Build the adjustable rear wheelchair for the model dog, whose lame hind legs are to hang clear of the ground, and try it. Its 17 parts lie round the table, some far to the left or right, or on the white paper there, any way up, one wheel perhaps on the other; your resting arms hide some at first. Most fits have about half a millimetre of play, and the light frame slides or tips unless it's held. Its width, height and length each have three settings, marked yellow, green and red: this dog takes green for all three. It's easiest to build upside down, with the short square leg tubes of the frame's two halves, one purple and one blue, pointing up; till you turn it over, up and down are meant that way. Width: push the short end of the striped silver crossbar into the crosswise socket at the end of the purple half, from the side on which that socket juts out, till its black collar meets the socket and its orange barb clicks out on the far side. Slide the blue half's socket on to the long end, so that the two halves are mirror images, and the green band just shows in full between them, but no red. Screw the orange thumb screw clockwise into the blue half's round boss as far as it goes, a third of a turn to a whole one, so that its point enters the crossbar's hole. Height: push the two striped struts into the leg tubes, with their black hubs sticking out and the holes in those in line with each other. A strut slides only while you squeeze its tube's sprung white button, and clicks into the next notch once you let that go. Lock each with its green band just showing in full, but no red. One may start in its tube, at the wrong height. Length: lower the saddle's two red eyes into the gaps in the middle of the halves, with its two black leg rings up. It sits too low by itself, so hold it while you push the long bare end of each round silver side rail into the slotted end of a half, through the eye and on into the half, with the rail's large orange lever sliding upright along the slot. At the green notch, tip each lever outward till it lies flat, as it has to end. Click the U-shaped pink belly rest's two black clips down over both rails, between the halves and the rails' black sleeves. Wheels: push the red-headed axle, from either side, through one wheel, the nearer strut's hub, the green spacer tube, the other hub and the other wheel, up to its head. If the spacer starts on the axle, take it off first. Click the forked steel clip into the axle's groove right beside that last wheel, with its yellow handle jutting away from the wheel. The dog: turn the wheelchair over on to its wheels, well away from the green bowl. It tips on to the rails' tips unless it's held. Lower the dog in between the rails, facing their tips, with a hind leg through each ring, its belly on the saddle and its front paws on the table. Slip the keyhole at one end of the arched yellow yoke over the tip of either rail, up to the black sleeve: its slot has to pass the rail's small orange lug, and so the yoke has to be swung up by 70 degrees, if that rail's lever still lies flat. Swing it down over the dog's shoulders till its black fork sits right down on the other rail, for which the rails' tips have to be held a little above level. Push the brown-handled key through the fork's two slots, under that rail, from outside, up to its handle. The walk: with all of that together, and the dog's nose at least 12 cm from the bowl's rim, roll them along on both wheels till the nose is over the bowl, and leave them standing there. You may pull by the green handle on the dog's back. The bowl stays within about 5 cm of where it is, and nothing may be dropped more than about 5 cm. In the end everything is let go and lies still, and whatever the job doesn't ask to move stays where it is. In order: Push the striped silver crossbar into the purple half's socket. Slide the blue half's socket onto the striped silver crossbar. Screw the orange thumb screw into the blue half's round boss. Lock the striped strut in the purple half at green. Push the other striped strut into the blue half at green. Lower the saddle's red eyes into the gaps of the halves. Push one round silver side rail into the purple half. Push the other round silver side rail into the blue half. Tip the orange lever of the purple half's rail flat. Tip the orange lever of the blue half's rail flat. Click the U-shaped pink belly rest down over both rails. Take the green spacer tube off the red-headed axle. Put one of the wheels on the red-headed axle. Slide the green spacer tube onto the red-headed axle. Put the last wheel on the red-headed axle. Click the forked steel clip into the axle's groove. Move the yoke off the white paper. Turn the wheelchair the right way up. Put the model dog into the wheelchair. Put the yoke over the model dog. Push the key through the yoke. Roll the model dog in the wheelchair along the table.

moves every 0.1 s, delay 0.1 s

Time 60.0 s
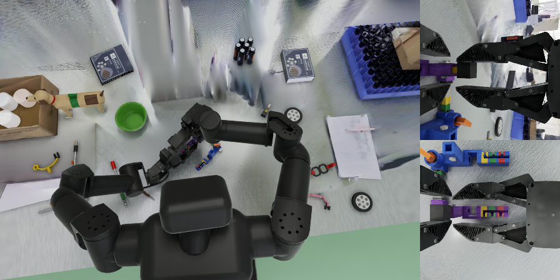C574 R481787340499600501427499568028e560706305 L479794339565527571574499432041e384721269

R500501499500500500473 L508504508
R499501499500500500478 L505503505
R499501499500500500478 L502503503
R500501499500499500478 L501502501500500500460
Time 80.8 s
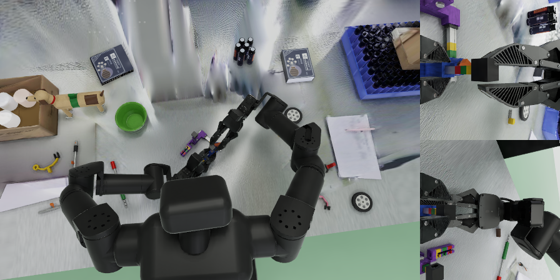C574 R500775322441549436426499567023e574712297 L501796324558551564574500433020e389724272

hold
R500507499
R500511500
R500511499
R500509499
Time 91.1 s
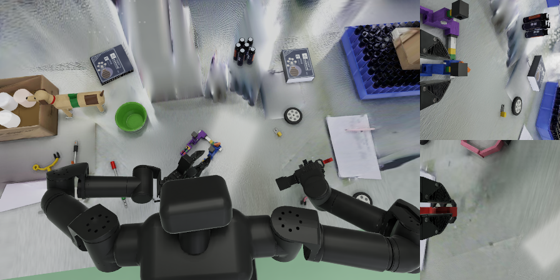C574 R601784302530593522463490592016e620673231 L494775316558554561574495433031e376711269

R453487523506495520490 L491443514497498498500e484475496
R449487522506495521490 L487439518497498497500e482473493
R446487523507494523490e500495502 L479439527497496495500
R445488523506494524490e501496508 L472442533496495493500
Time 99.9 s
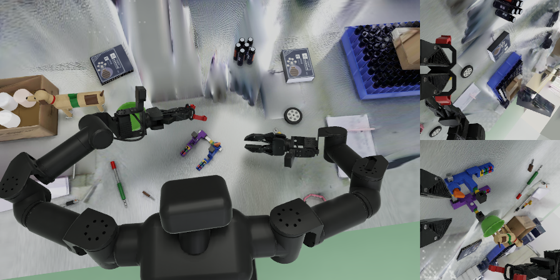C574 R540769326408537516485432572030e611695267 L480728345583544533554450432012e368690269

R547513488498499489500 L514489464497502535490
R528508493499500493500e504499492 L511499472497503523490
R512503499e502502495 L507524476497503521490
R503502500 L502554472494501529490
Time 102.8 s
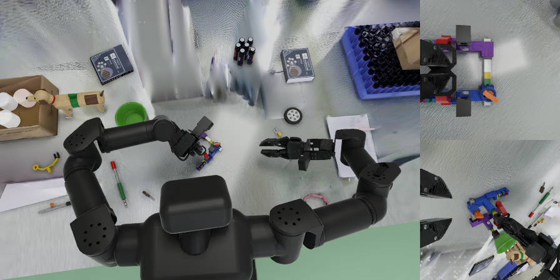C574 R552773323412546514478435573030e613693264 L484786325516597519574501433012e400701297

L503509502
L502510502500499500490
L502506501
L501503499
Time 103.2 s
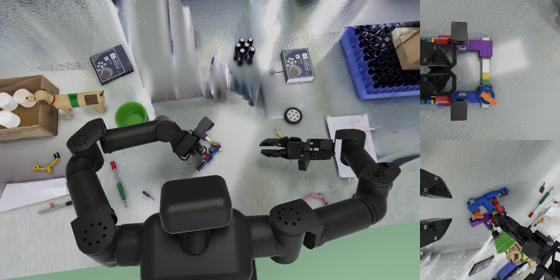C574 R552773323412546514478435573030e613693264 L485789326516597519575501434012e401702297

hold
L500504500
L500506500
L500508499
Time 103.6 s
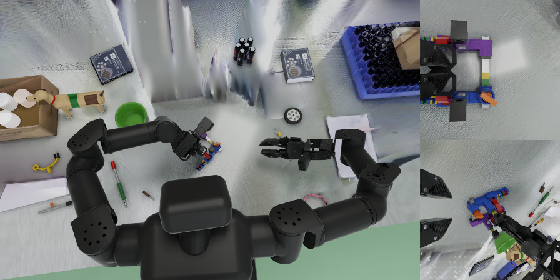C574 R552773323412546514478435573030e613693264 L485790326516597519575501434012e402703297

L501508499
L501506500
L501503500
hold
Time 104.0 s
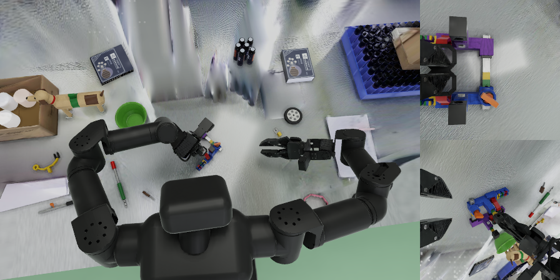C574 R552773323412546514478435573030e613693264 L485792326516597519575501434012e402704296

hold
L500504500
L500507500
L500509499499500501490
L501509499
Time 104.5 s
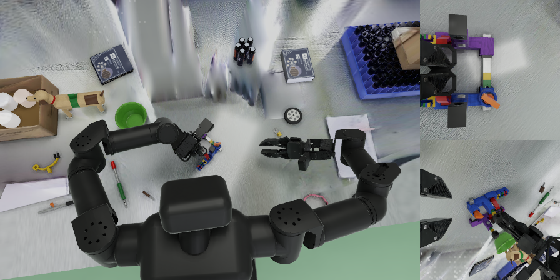C574 R552773323412546514478435573030e613693264 L485794326516597519575501434012e402705296

L500506499499500500514
L499502499500500500512
L499500500500500500510
hold
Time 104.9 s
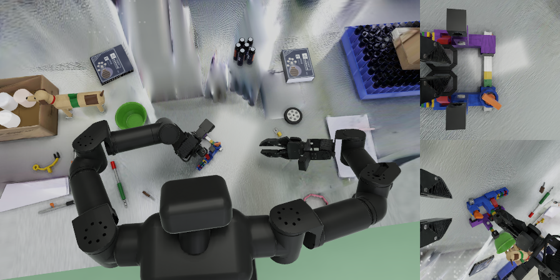C574 R552773323412546514478435573030e613693264 L485796326516597518575501434022e403705296

hold
hold
L500500500
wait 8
L499489498
L497478496
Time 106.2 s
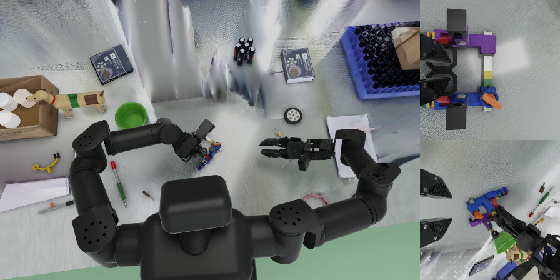C574 R552773323412546514478435573030e613693264 L485793324515597517575500434023e402703296

L496467498
L495461498
L482476493499492500500
L468494488497485501500
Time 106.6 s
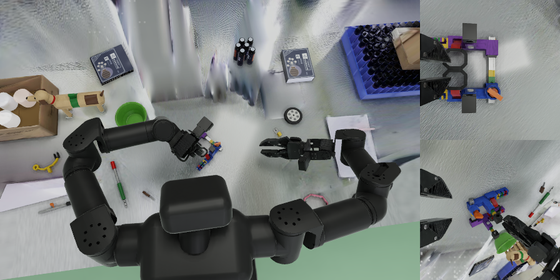C574 R552773323412546514478435573030e613693264 L482782323515597518578500437023e396701294

L460504483495481502500
L460504481495479502500e467508472
L455504479495477502510e465506467
L452504476494475502510
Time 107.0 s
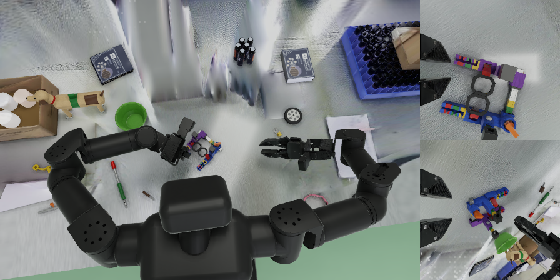C574 R552773323412546514478435573030e613693264 L464783316506599514593499464026e383701284

L447504475495472503507
L444504474496470504500
L441505472496469505500
L441505472497469505500
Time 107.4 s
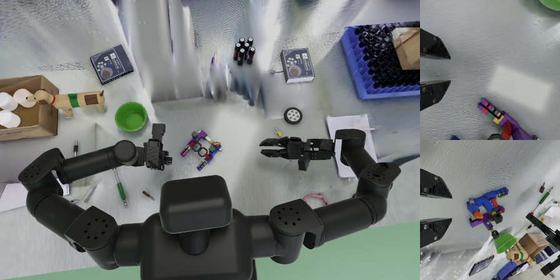C574 R552773323412546514478435573030e613693264 L438785305494600508599505513032e368698264

L441504472498469505500
L440504472499469506500
L440504472500468507500
L441505472500468507500
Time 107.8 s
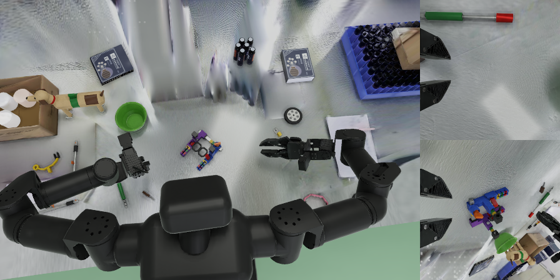C574 R552773323412546514478435573030e613693264 L415787296484599503585512551032e361692249

L442505472501469507500
L441505472502469508500
L441505472503470509500
L441504473504470509500
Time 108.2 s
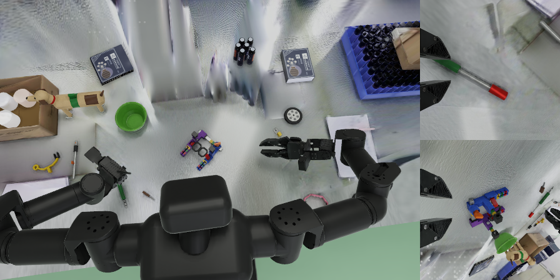C574 R552773323412546514478435573030e613693264 L390788286473596497551517584032e358684236

L442504473505470509500
L442504474505471510500
L445504475505473510500
L449503478506476509500
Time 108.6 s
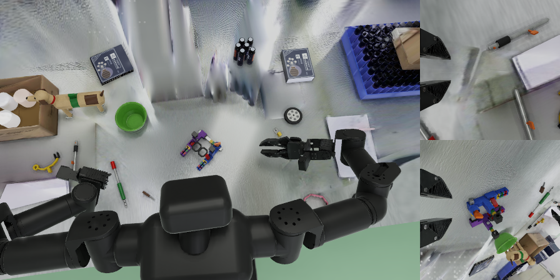C574 R552773323412546514478435573030e613693264 L367790277463592491510514599032e357680230

L455502481506479508500
L458502483506480508500
L461501486506481508500
L461501486506482508500e500497503
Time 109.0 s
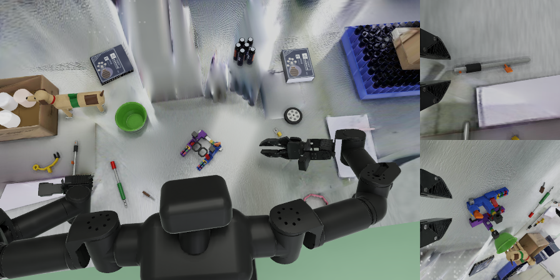C574 R552773323412546514478435573030e613693264 L349791269456589486479505598032e357678228

L477500493504490505500e500497503
L492499497501498502500
hold
hold
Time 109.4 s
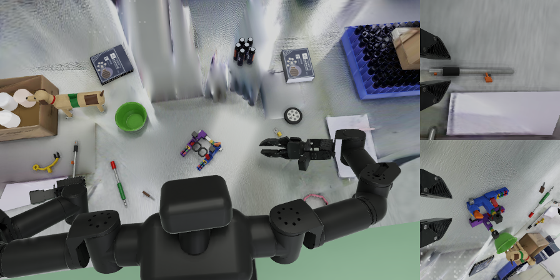C574 R552773323412546514478435573030e613693264 L344792267454587485470500595032e357678228

hold
hold
L494508500500500500468
L489517500500500500468
L486520499499500501478
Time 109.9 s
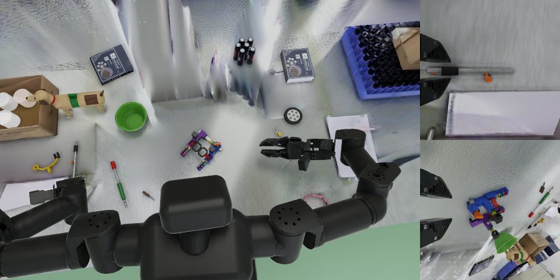C574 R552773323412546514478435573030e613693264 L341795267454588486470500595005e357679229

L486520499
L491514499
L497506499
L500503500
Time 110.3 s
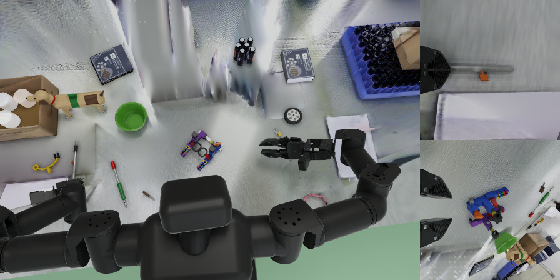C574 R552773323412546514478435573030e613693264 L338800267453587485470500595000e357681231

L500503500
L501503495
L502502491
L503502488
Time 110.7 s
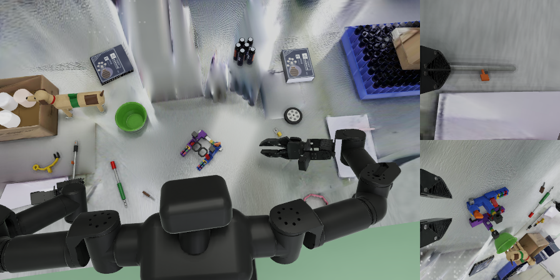C574 R552773323412546514478435573030e613693264 L338800267453587487471499596000e357681231

L504502485
L504503488
L503503491
L505494495499500499532
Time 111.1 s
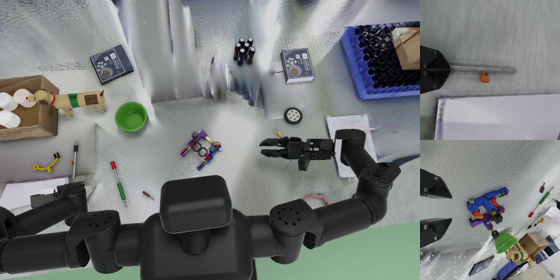C574 R552773323412546514478435573030e613693264 L338800265452587487471499596000e357680230

L508486497499500499532
L511478506500500500526
L515474512500499500510
L510484509
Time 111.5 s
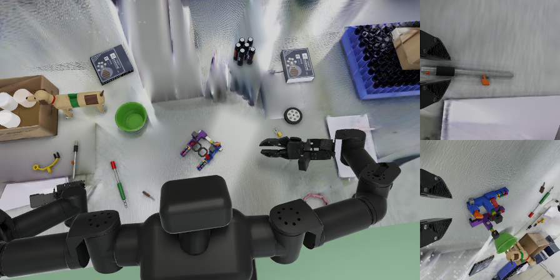C574 R552773323412546514478435573030e613693264 L343793265454587484470501595031e357678228

L503495505
hold
hold
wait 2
L494507499500502500469
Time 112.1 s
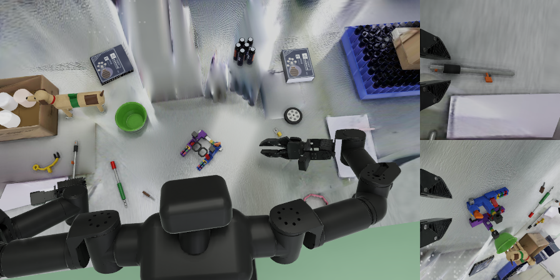C574 R552773323412546514478435573030e613693264 L344792266454587485470501595032e357678228

L489516497500504500469
L486521493500505501478
L486522492499505500500
L492514493
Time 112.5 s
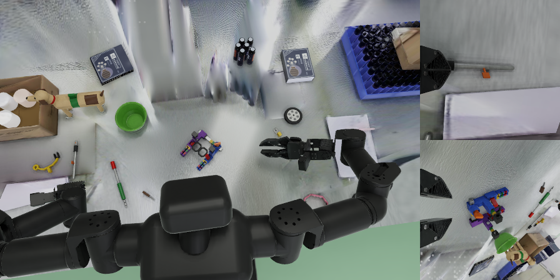C574 R552773323412546514478435573030e613693264 L339799265453587489477500597000e357679229

L496506496
L500505499
L500505499
L502504494
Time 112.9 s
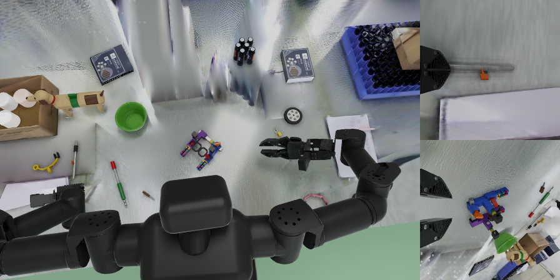C574 R552773323412546514478435573030e613693264 L338800265452587489477500597000e357679229

L503503490
L504502486
L504503483
L504503486
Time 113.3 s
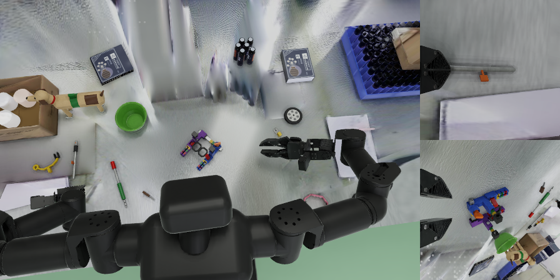C574 R552773323412546514478435573030e613693264 L339800263452587490478499597000e357679228

L503503490
L505495493498500499532
L507487496498500499532
L512478504500500500526
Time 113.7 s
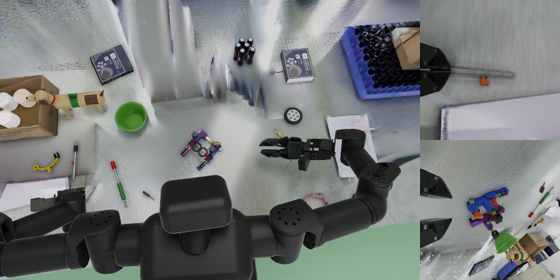C574 R552773323412546514478435573030e613693264 L341798261453587488477501597022e357677227

L516473510501500501510
L512485506
L504496502
L499500498
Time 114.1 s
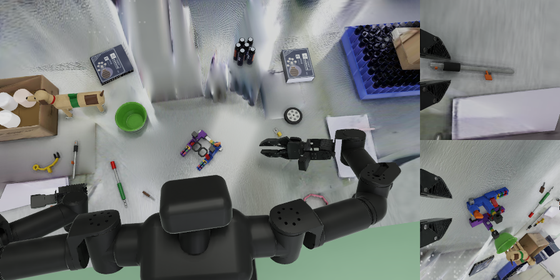C574 R552773323412546514478435573030e613693264 L345791264452587489478500597032e358675226

hold
hold
L494509497499502499469
L489517495499504499469
L485520493499504500478
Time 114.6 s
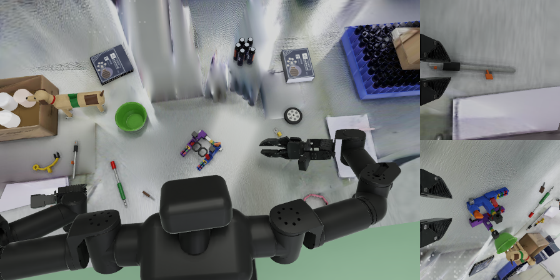C574 R552773323412546514478435573030e613693264 L342796263452587491481500598002e357676226

L487522493499505500500
L492515495
L497508496
L500505499
